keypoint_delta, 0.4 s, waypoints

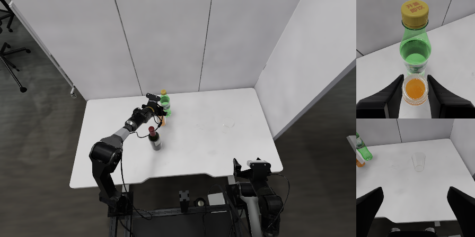R 282 819 256, -8 51 86, 100 9 4, 99. L -130 891 597, 28 69 67, 92 0 -38, 34. Camera 1068, -2 86 51, 100 3 0

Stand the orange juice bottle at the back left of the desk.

L500474499495501502504501498
